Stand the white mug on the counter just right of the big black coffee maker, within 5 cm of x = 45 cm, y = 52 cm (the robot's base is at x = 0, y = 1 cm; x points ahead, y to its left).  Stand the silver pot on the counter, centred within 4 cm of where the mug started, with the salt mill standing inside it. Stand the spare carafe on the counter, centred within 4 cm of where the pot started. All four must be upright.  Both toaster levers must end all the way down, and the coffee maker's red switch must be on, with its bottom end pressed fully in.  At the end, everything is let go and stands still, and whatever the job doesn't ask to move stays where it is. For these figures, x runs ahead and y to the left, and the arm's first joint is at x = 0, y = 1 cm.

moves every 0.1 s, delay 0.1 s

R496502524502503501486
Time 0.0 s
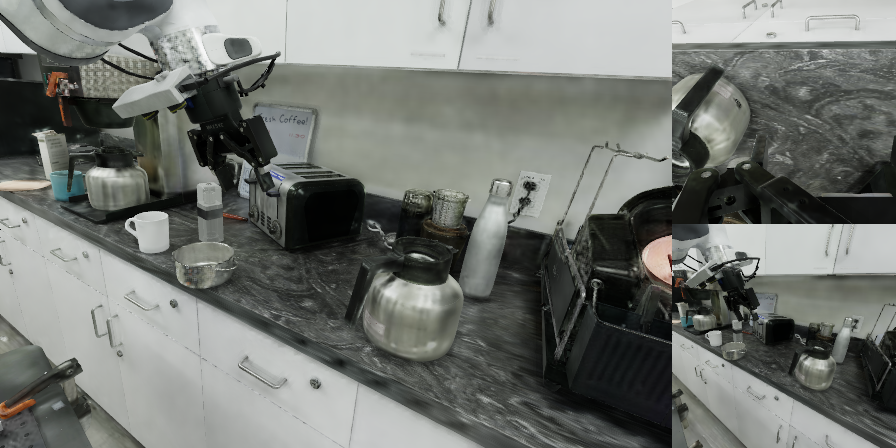C520 R468538376533594512420521557088e369449284

R492503549505506501486
R488504572507508502472
R487506585508509503483
R489507590508510503470
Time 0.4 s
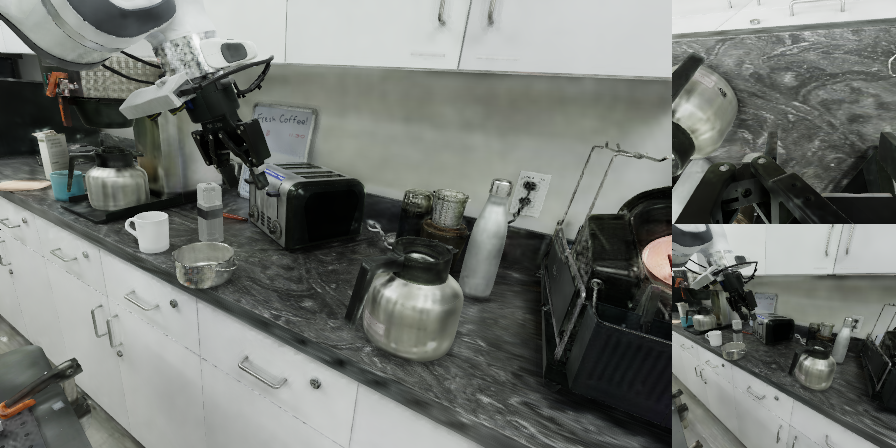C520 R464538390534593515424518562067e373447290

R492508590508511504478
R493508590508511504473
R494507590508511503482
R495507590508511503470
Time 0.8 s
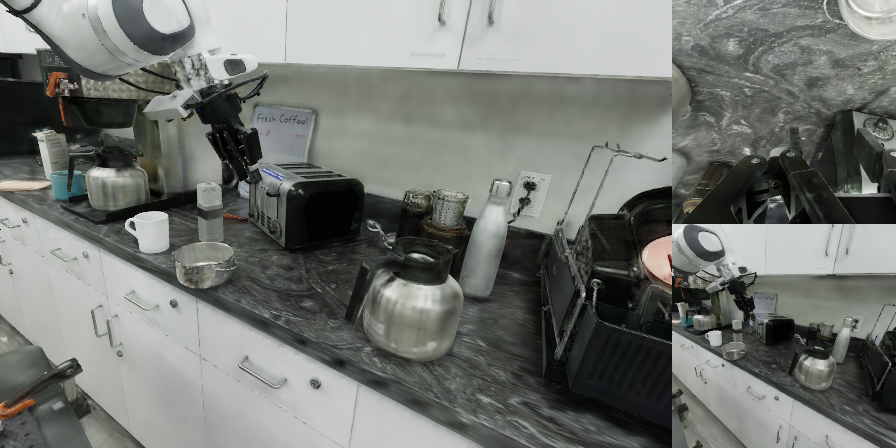C520 R459540415533592519430510571037e382445304

R496506589508511502478
R497506589509511502473
R497506590509511502482
R500505566506508501486
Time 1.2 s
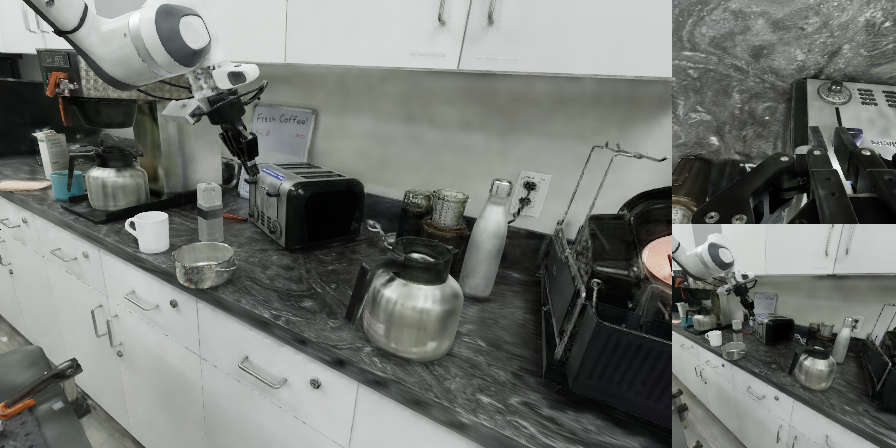C520 R456542439534591524437503578008e392446318

R503504543504505501492
R506501521501503500500
R506498509
R505495504
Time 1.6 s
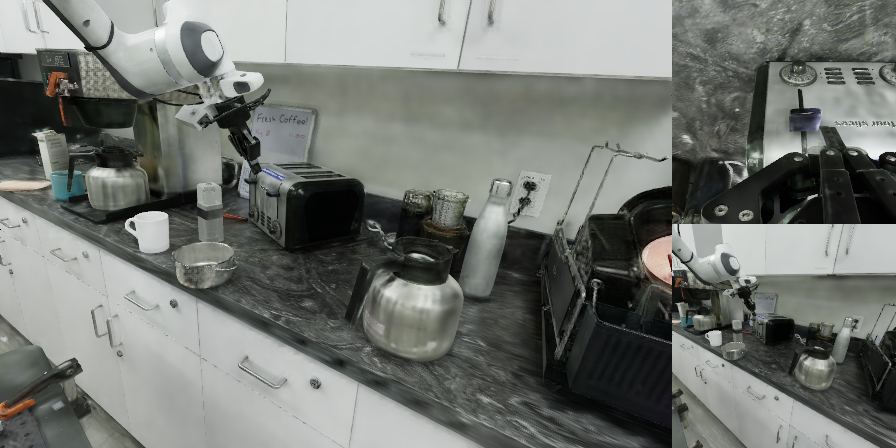C520 R455544449533591526440499580000e398449326

R504496501
R503498500
hold
hold
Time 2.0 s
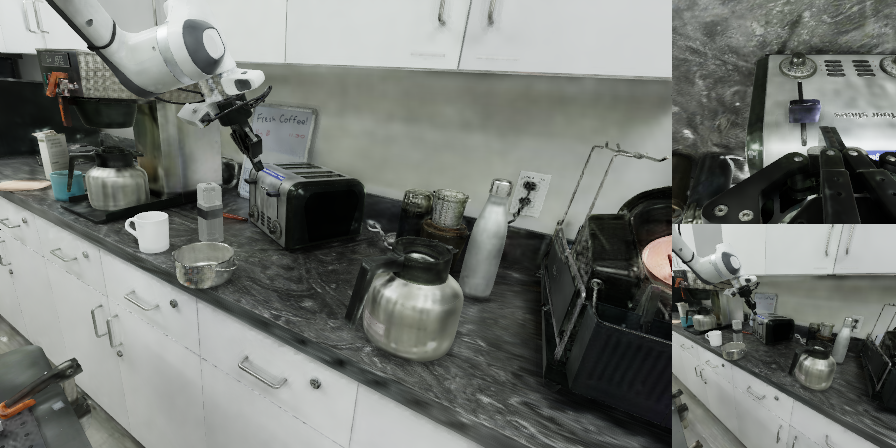C520 R456542450534590525441500581000e398449326

hold
hold
hold
hold
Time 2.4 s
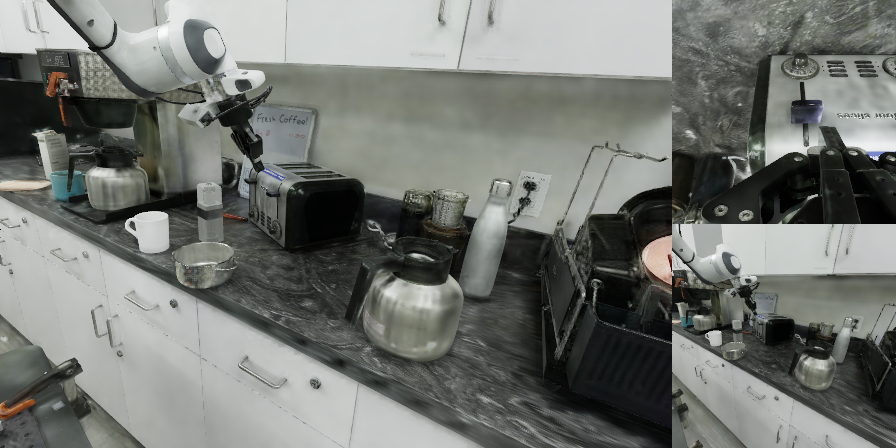C520 R457543450534591524441501581000e399449327

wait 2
R512510502
R524520505500502500500
R524533505
R519543506
R511548507
R504549507503499501500
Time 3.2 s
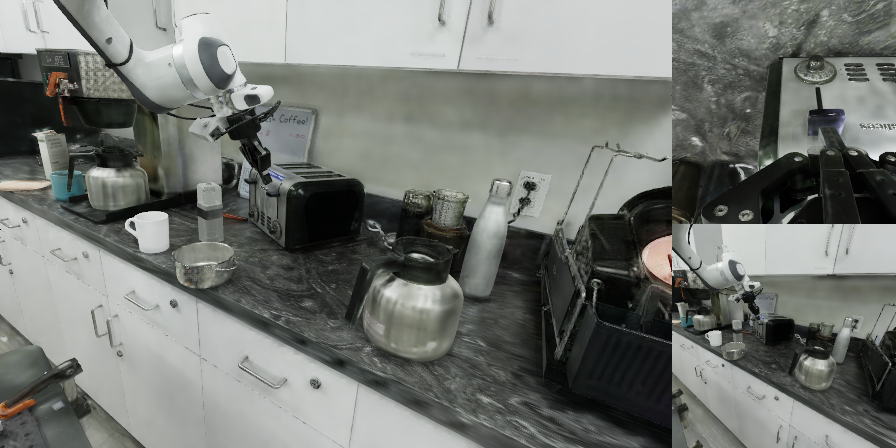C520 R462554450535591521443503582000e404452332

R501546505503499501500
R500544503503499501500
R499537502503499501500
R498531501503499501500
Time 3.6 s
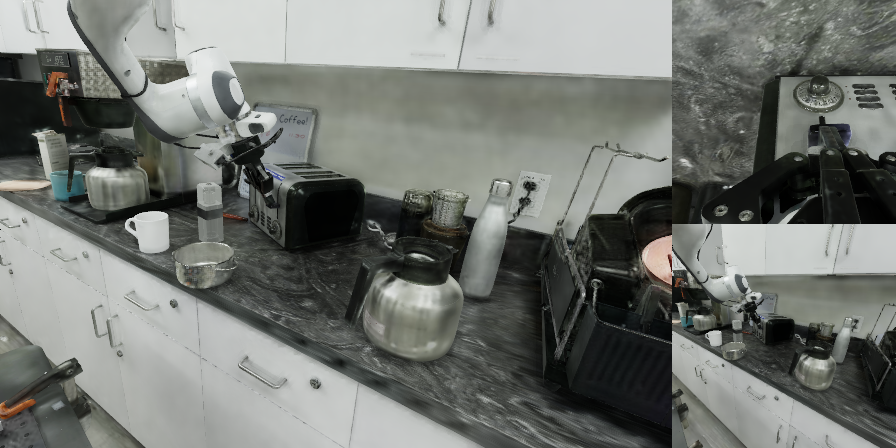C520 R463566451535591522443502582000e408455337

R498522500503499500500
R498516500503499500500
R497512499503499500500
R497510499503498501500
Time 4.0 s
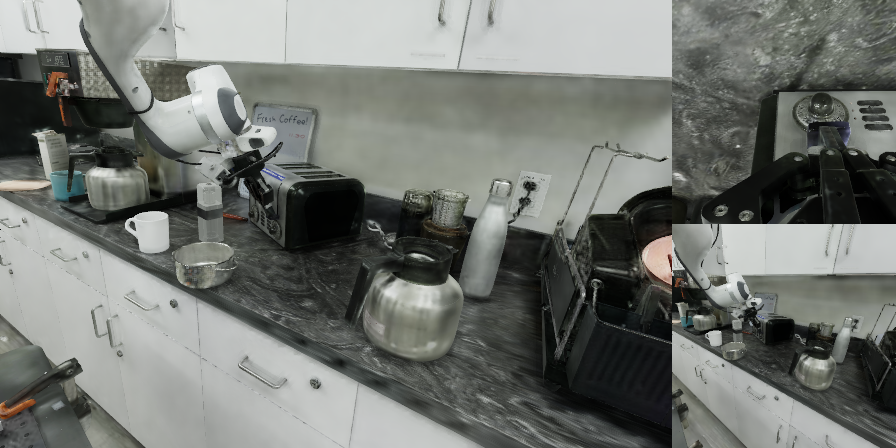C520 R463571451535591522443502582000e410457339

R497510499502498501500
R497510498502498501500
R497510498
R497510498
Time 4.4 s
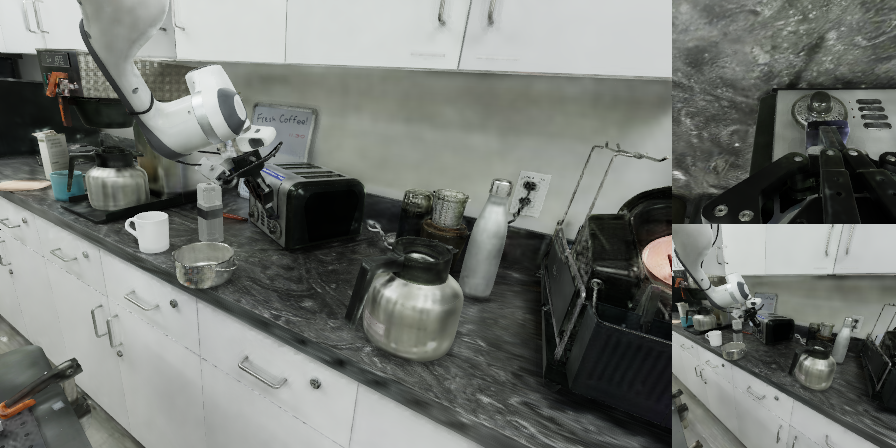C520 R463571452536591522443502582000e410457339

R496485498
R494461497
R488438503
R483418508
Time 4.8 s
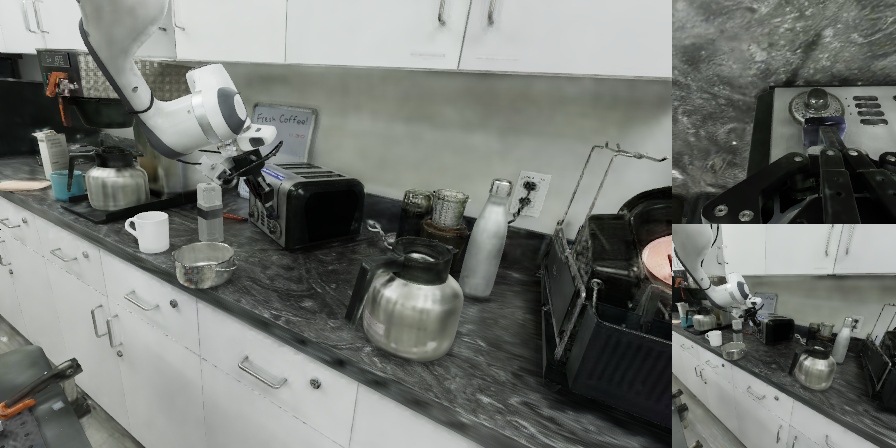C520 R463567453534591525442500582000e408456338

R472421523
R463433536
R455458550
R452478560
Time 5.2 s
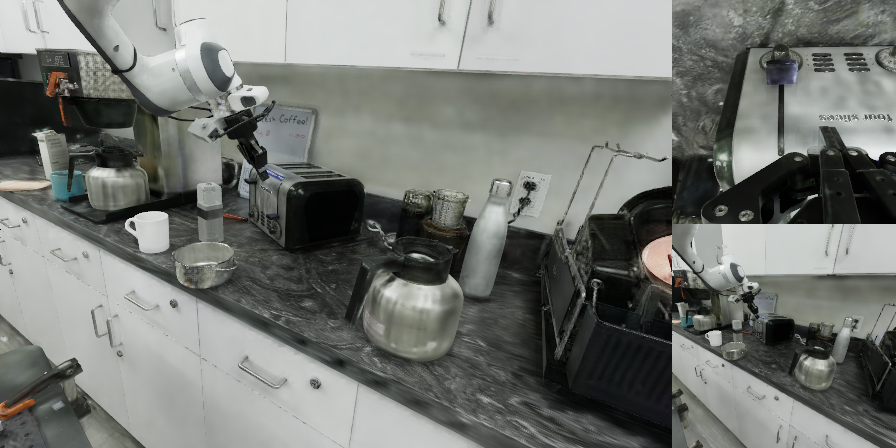C520 R454546462536590526441501581000e404454337

R458500560499501503500
R467515557
R484528539
R498534523
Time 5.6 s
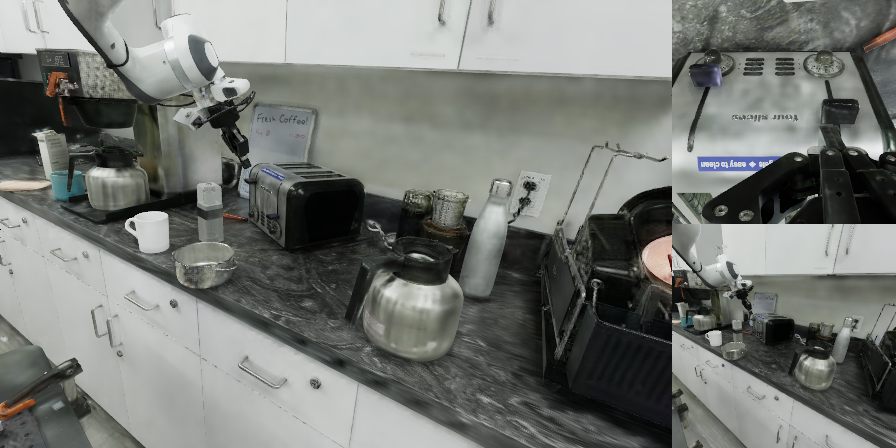C520 R441549477534591526441499581000e404459345

R505537511
R506536506
R503533506
R501533505
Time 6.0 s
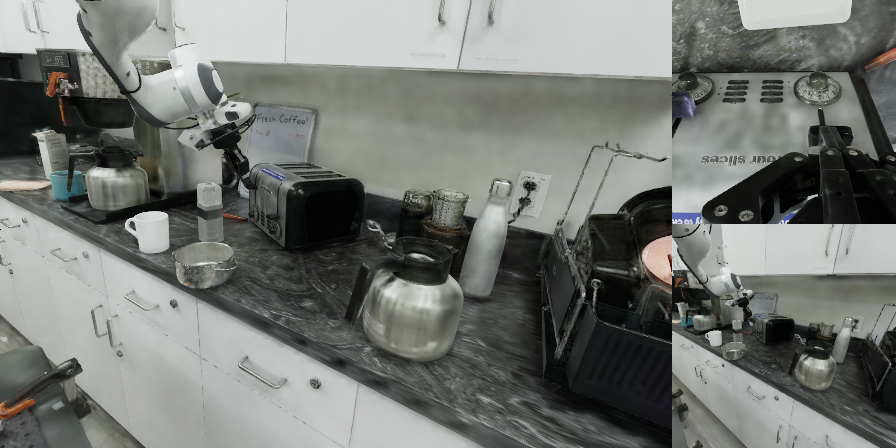C520 R442563478534591523442501582000e407464352

R500528504
R500522503
R500514502
R499508502
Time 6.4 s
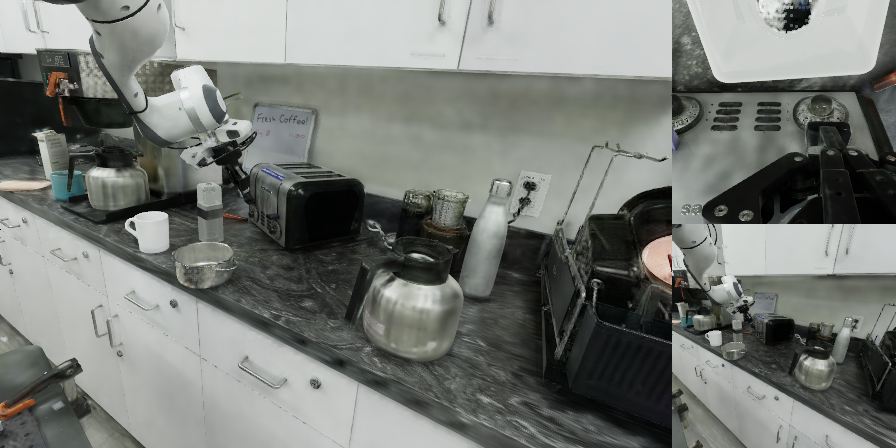C520 R443571479534591523442501582000e408467355

R500510501
R500512501
R500512501
R499512501
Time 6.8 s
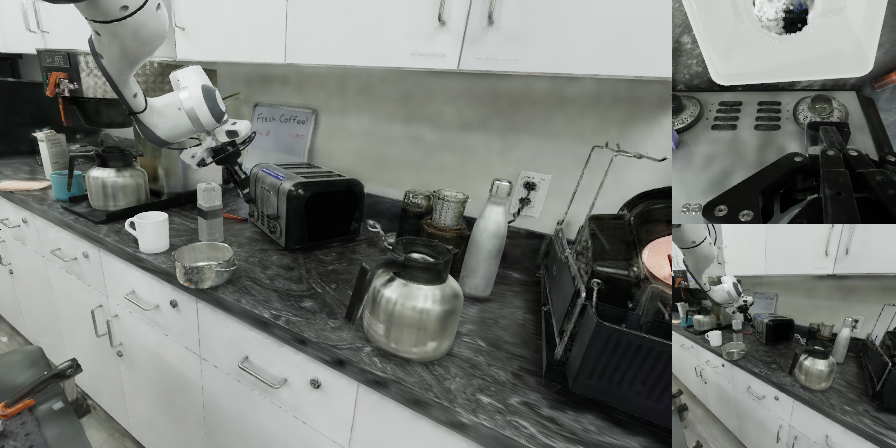C520 R443571479535591523442501582000e408467355

R500512501
R500512501
R500512501
R500512501
R499512501
R500512501
R500512501
R500512501
R500512501
R500512501
R500512501
R499487501
R498463500
R489442493
R480424484
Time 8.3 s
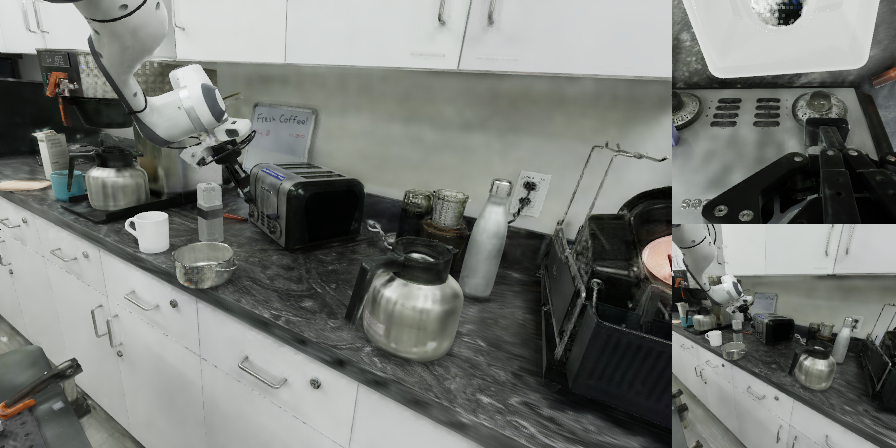C520 R443567480535590525443500582000e406465353

R463426466498502502518
R450437451497504503518
R439459437495506504534
R435477430495508505525
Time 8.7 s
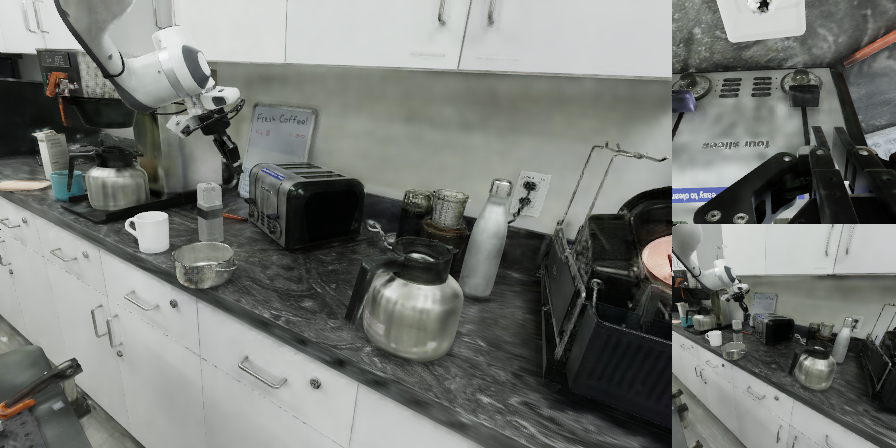C520 R432549475534591524445498583020e401458345

R434492427495509505532
R435500426496510505523
R437506427496510504533
R438508427496510504523
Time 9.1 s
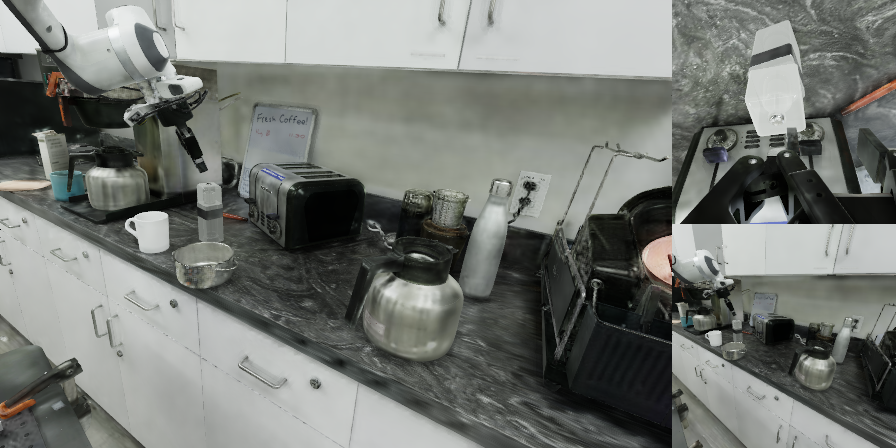C520 R412550459531593518452499588055e393451334

R441514429497511504533
R443518431497511504524
R460533443498508503516
R475547455499505502507
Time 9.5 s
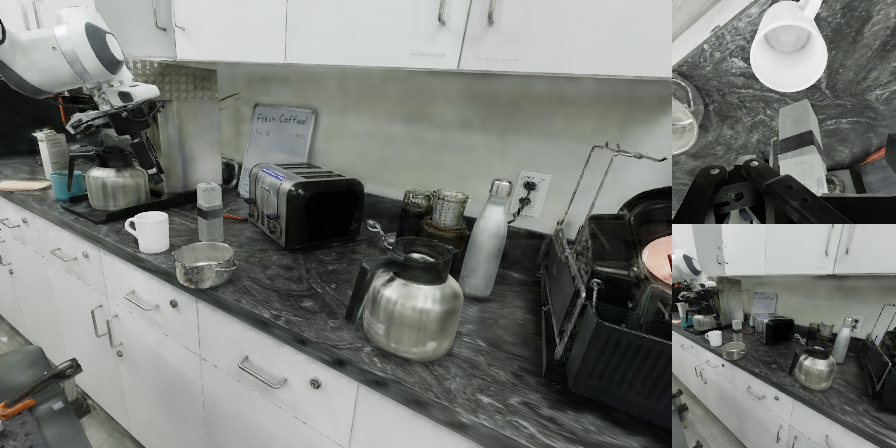C520 R394558443529595512460501592089e387448327

R490536471500503502500
R498521484
R501505494
R502495499
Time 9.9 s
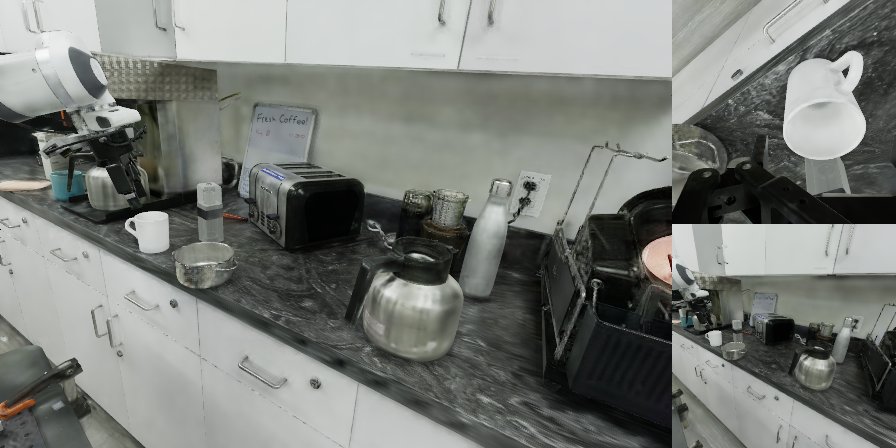C520 R391568436528596510462502593088e386448326

R502493500
R502494500
R502494499
R501494498
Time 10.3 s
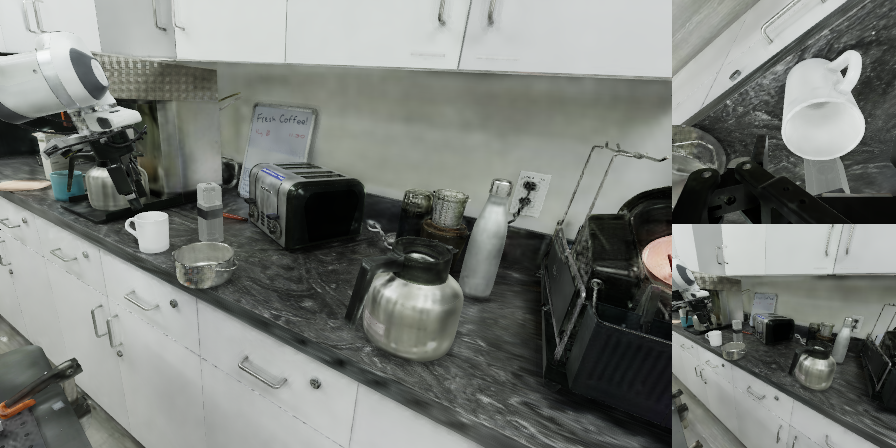C520 R392567436528595511463500593088e386448326

R500495497
R499497497
R499499497
R499501498
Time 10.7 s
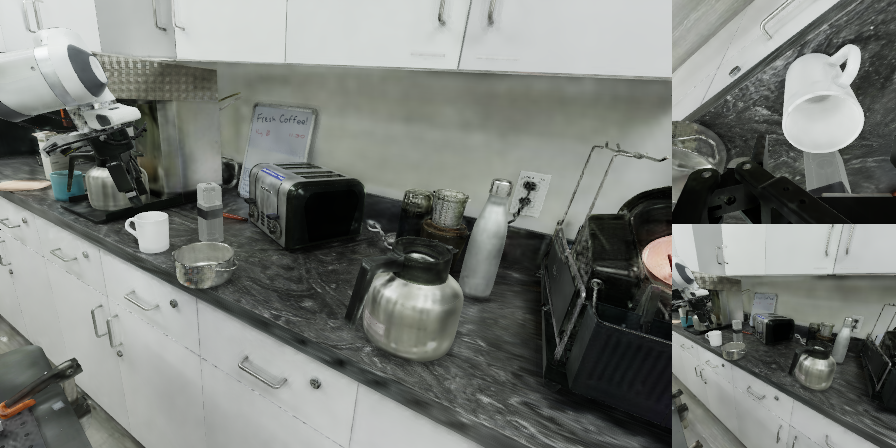C520 R392566436528595512462500593088e386448325

hold
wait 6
R502515505
R506529508
R509540511
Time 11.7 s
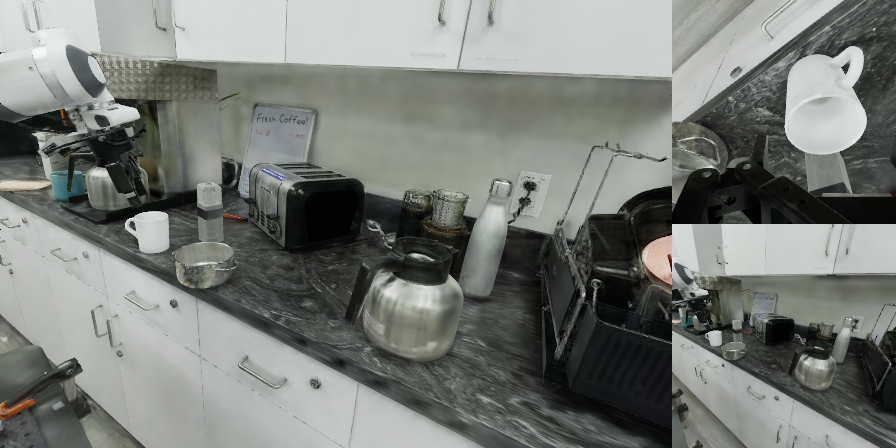C520 R392568436528595512462500593088e387448326

R510548513
R510544512
R509537511
R506523511
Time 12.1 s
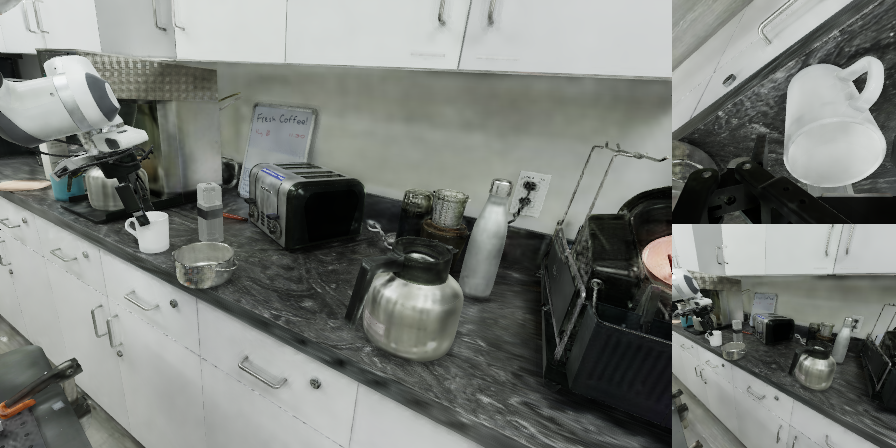C520 R395581437527595511462500593088e390451333

R504512511
R503504510501500499460
R503502509501500498460
R503502508500500498460
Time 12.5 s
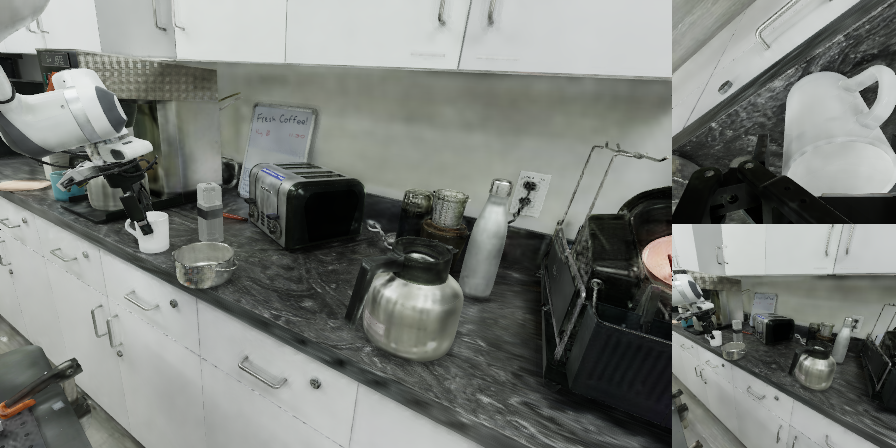C520 R395583437527596511462500593076e391452336

R503502507500500499460
R503503506500500499460
R502503505500500499460
R494486507499500499460
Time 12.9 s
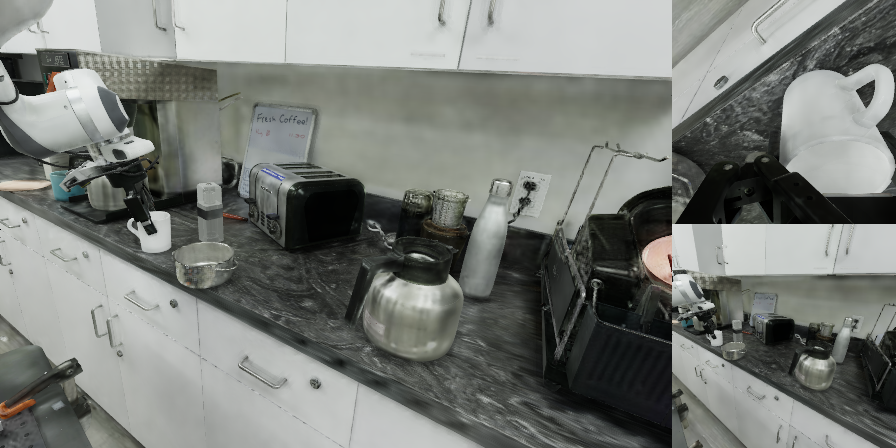C520 R396583439528595512462499592071e391452336

R486468509
R487468506
R489473502
R495481496
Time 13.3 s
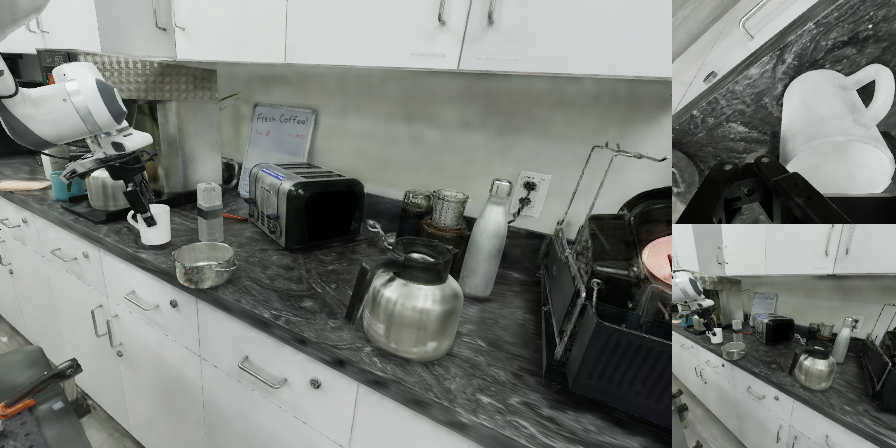C520 R393578444529595513463499593071e391452337

R499488492
R500490490
R500490491
R499490492
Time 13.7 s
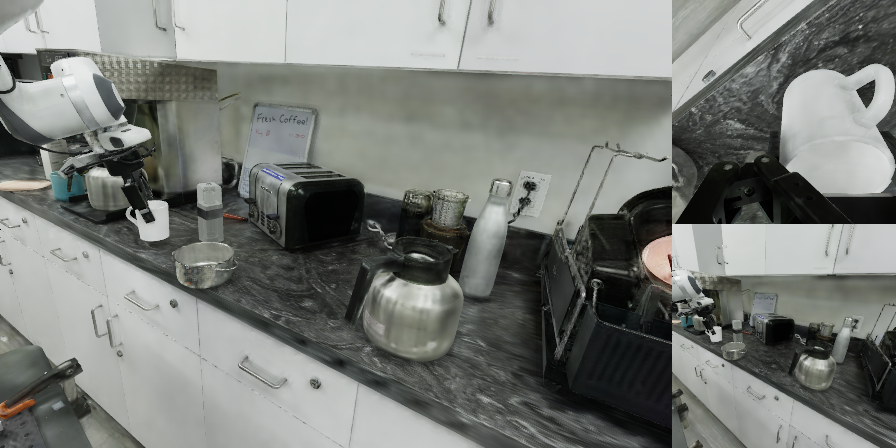C520 R393577443529595512462500593071e390452336

R500491494
R500495495
R501499496
R501502496
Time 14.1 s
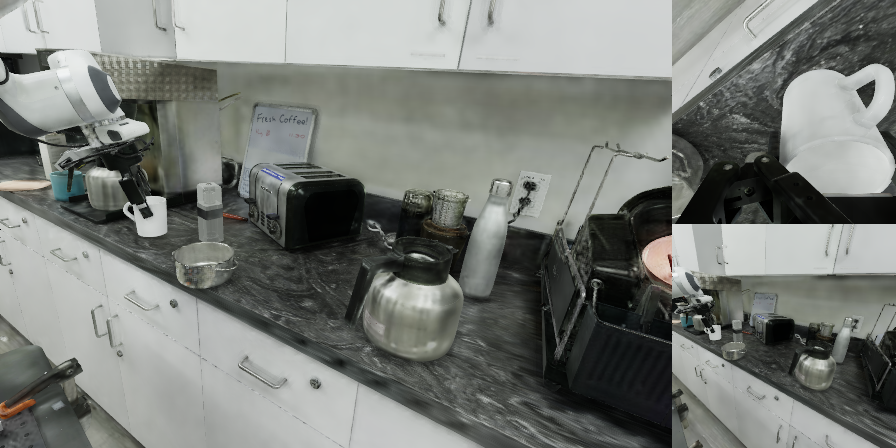C520 R392574442529595511462501592071e389451334

R501503497
R501503499
hold
R499500502
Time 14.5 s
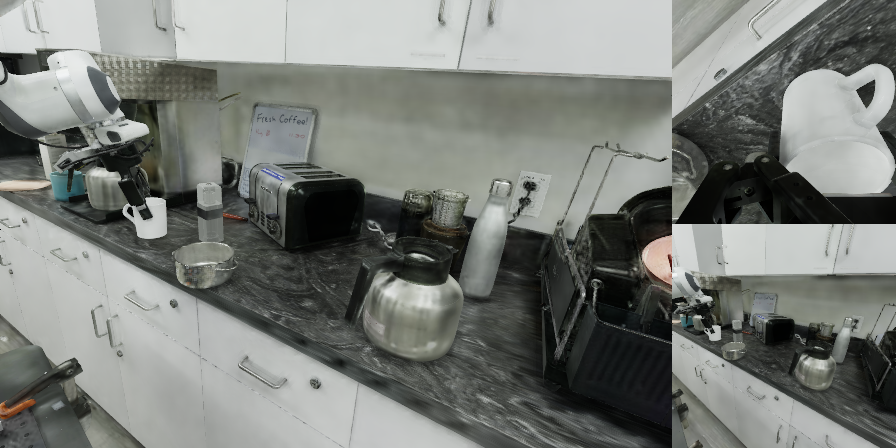C520 R393575441529595510462501593071e389451334

R499500502
R499500502
R499500502
R499500502
R499500502
R500500502
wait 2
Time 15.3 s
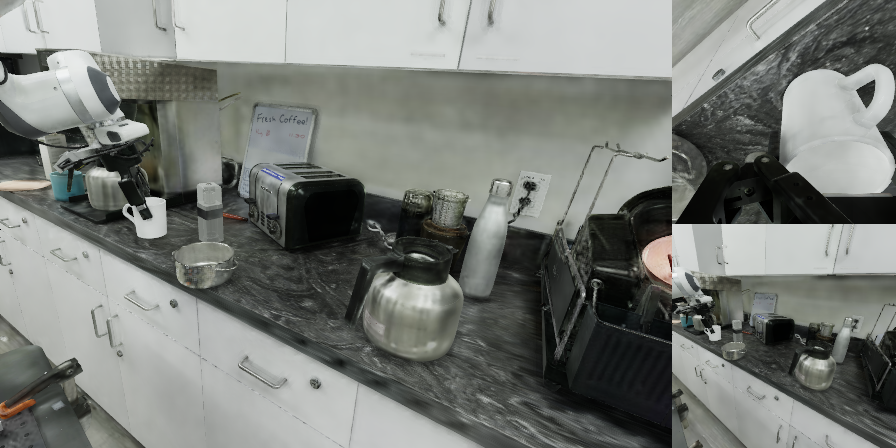C520 R392575441529595511462501592071e389451334

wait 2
R488500508500489500490
R476500516500478500490
R467500522500469500490
R464501525500465500490
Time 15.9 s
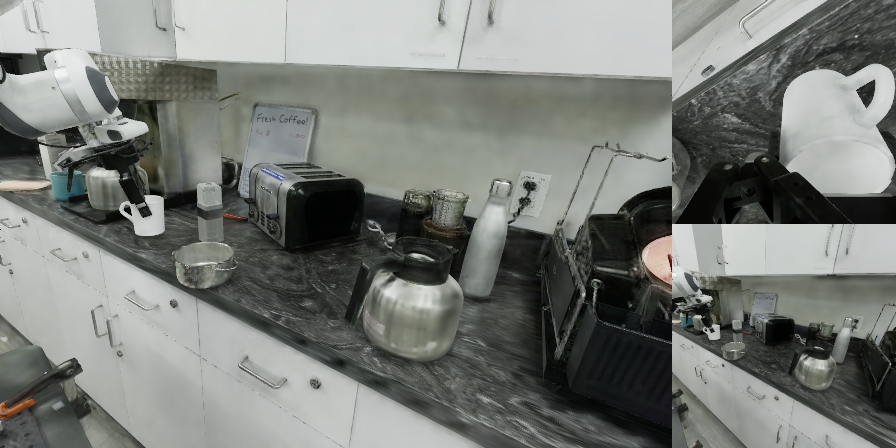C520 R386573445525595518444499583071e389451334

R466503528500463499490
R468504530500463499490
R468505537499462499490
R467504544499462499490
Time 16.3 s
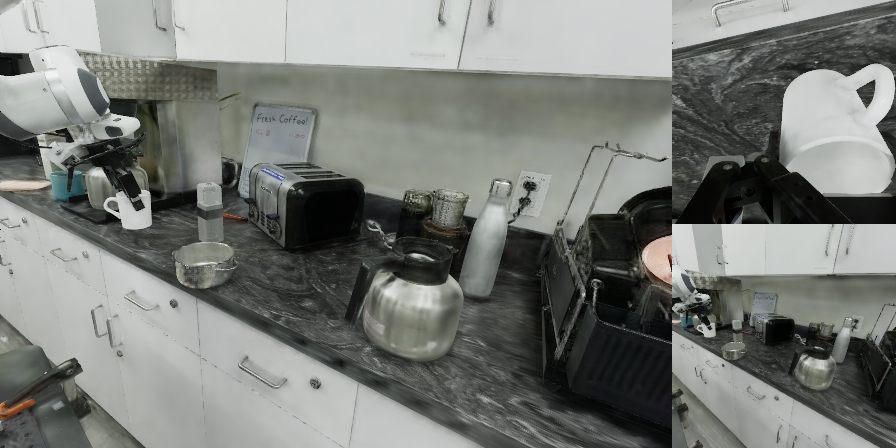C520 R377573450518595525420499560071e389452336

R469504550499462500490
R472506552500463500490
R476509550499464501490
R478512547499466501490
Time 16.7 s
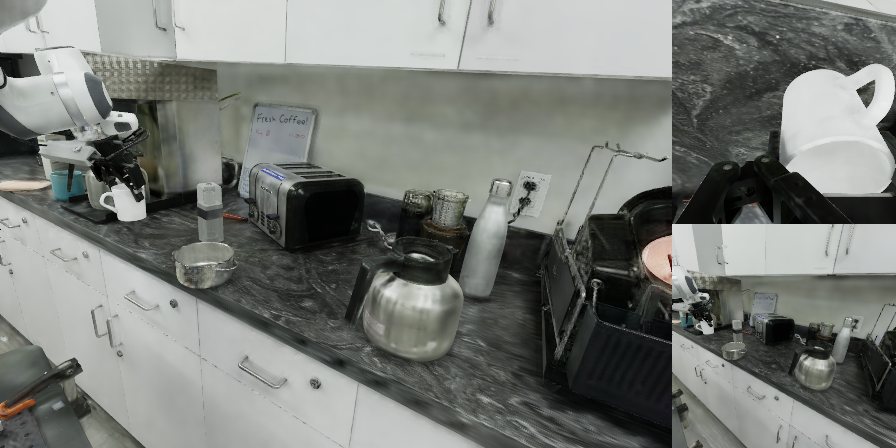C520 R369572462509595530403501525071e392456343

R482523537499476502490
R486534529499487502490
R490535520499494502490
R493532515499497501490
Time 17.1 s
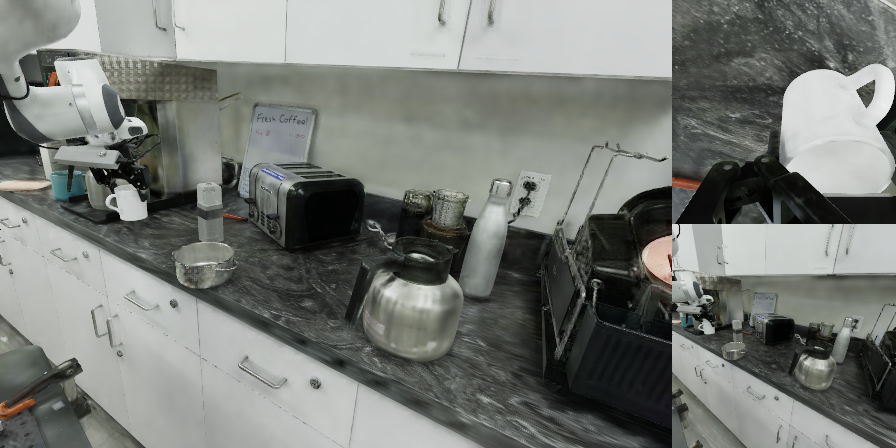C520 R366578468502595531400500507071e396461350

R495522513
R497513512
R498508511
R499506510
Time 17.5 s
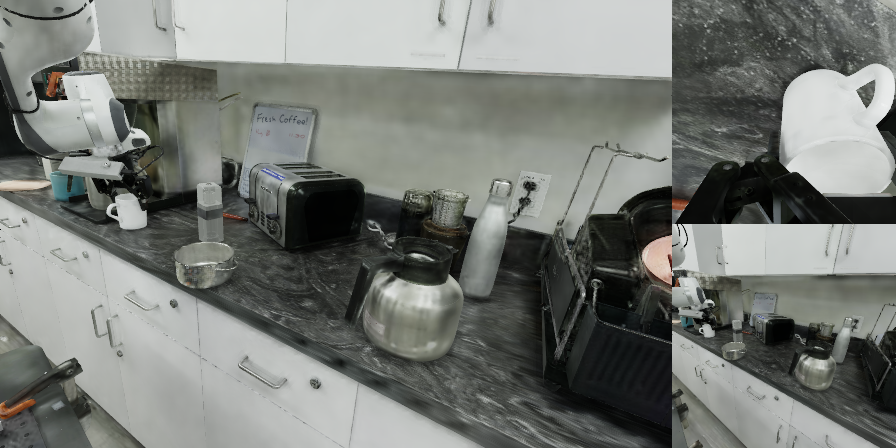C520 R365582469500595530400499506071e397464354

R499506509501499498518
R499507508501500499518
R499506505500500500518
R499504503500501500512
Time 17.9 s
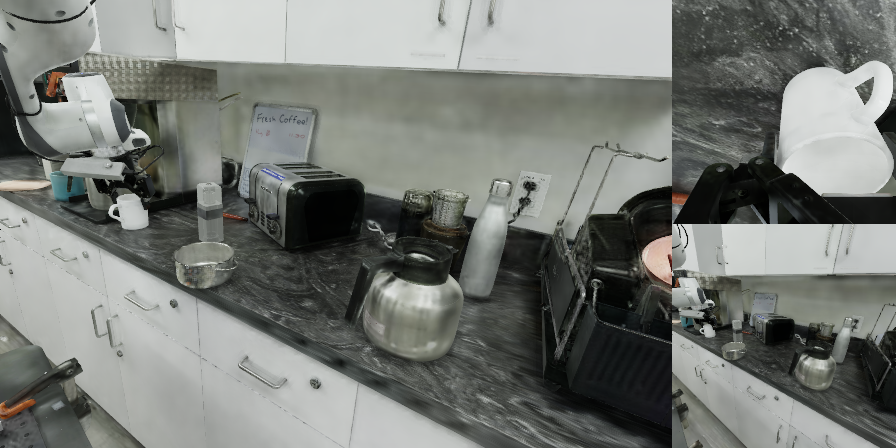C520 R365583472501595531400500504085e397465355

R500504500
R500503498
R500502497
R500500498
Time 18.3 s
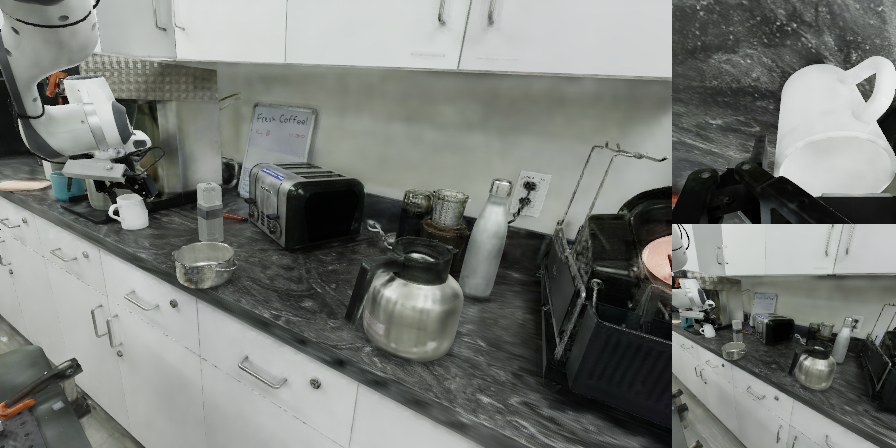C520 R365584472501595531400500505089e397465356

R501499498
R501499498
R501499498
R501499498
R501499498
R501499498
R501499498
R501499498
R499475490
R498451482
R491431471
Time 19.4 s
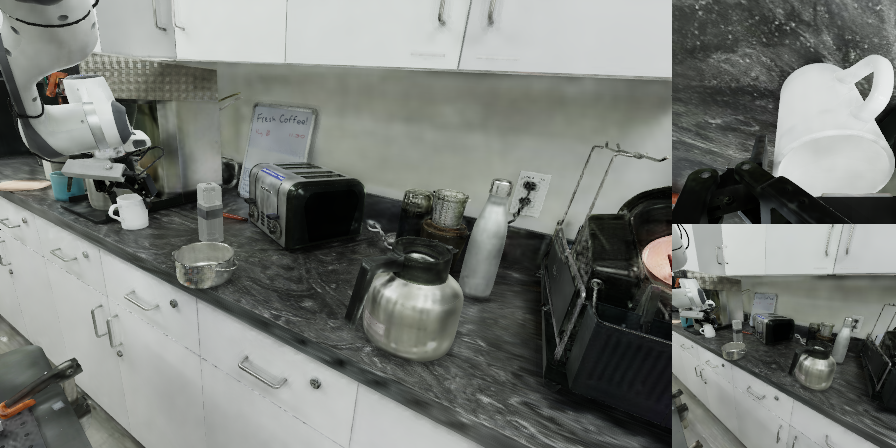C520 R364580472501595532400499505089e396463353

R486421460
R478422452502501499483
R472428448505502499483
R466437446509503499465
